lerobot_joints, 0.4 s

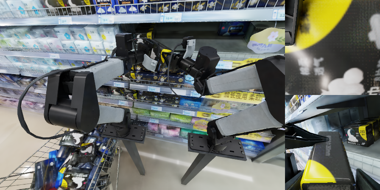R joints 27 70 21 57 -23 17, 296 21 99, 64 76 12, 76 -61 -24, 56. L joints -3 57 34 5 33 108, 323 91 84, 77 -59 -25, -11 26 -96, 88. Camera -244 2 404, 65 21 -73, 20 -97 -10
{"right_j1.pos": 26.7, "right_j2.pos": 70.0, "right_j3.pos": 21.0, "right_j4.pos": 56.5, "right_j5.pos": -22.9, "right_j6.pos": 16.9, "right_grip.pos": 57, "left_j1.pos": -2.7, "left_j2.pos": 56.5, "left_j3.pos": 33.7, "left_j4.pos": 5.3, "left_j5.pos": 33.2, "left_j6.pos": 107.8, "left_grip.pos": 90}

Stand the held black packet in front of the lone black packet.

{"right_j1.pos": 27.0, "right_j2.pos": 70.2, "right_j3.pos": 21.0, "right_j4.pos": 56.8, "right_j5.pos": -23.0, "right_j6.pos": 16.9, "right_grip.pos": 3, "left_j1.pos": -2.7, "left_j2.pos": 56.6, "left_j3.pos": 33.7, "left_j4.pos": 5.3, "left_j5.pos": 33.0, "left_j6.pos": 107.8, "left_grip.pos": 48}
